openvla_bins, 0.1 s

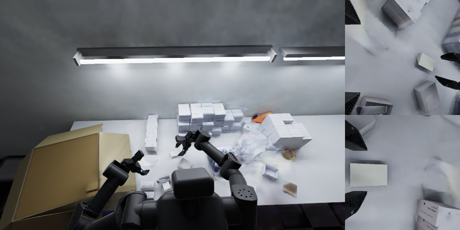R 44 304 1305, -48 65 58, -26 -74 62, 72. L -199 376 1150, 46 25 85, 61 61 -50, 108. Camera 1263, 0 -64 -77

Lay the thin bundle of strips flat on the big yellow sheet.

125 131 133 128 128 128 173 128 128 128 128 128 128 255
